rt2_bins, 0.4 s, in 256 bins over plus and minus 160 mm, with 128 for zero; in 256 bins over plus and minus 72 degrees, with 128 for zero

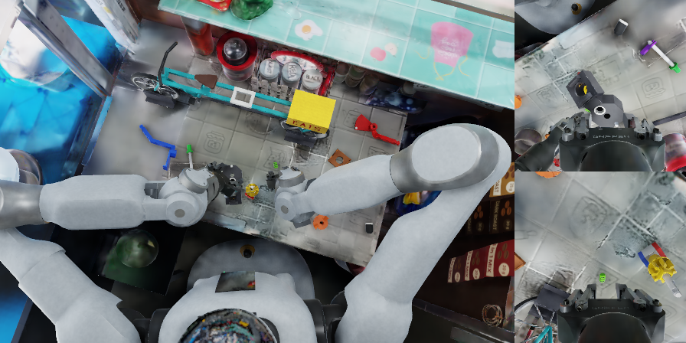R 357 -115 62, 38 9 -92, -24 97 -1, 31. L 340 8 154, 29 -31 -90, 72 69 -1, 51. Camera 160 -41 1182, 17 -1 -98, -6 -100 0

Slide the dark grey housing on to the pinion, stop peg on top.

0 129 127 125 129 127 126 173 117 108 124 128 128 128 162
